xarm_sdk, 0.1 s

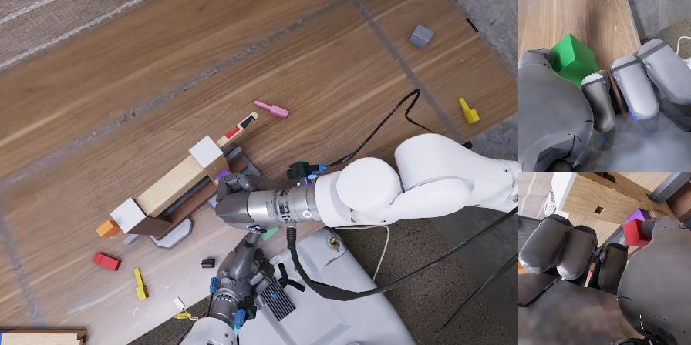R 509 -19 148, 71 -5 -70, -9 -100 -2, 15, tips -20 -152 232, -16 -170 231, -4 -138 138, 19 -142 130, 32 -145 124. L 408 -24 94, 28 -96 -4, -7 2 -100, 38, tips -50 144 230, -49 191 231, -18 138 131, 4 142 127, 22 144 123. Camera 386 2 768, 18 -11 -98, -54 -84 0
right.set_servo_cartesian([508.6, -18.9, 148.0, -178.1, -45.3, -6.4])
right.set_gripper_position(131)
right.move_thumb(-19.8, -151.8, 231.7)
right.move_index(-16.1, -170.4, 231.3)
right.move_middle(-4.0, -138.1, 138.4)
right.move_ring(18.7, -141.9, 130.0)
right.move_little(32.5, -145.1, 123.9)
left.set_servo_cartesian([408.4, -24.2, 94.4, -92.0, -3.6, -163.8])
left.set_gripper_position(345)
left.move_thumb(-50.3, 144.0, 229.7)
left.move_index(-49.0, 190.8, 230.9)
left.move_middle(-18.4, 138.3, 130.6)
left.move_ring(4.3, 141.9, 127.0)
left.move_little(22.4, 144.5, 123.3)

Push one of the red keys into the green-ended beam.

right.set_servo_cartesian([506.5, -19.6, 142.1, -178.8, -44.9, -6.1])
right.set_gripper_position(0)
left.set_servo_cartesian([408.3, -24.3, 94.5, -91.9, -3.6, -163.8])
left.set_gripper_position(0)
left.move_thumb(-50.5, 143.5, 229.8)
left.move_index(-48.8, 190.4, 230.9)
left.move_little(22.3, 144.7, 123.1)
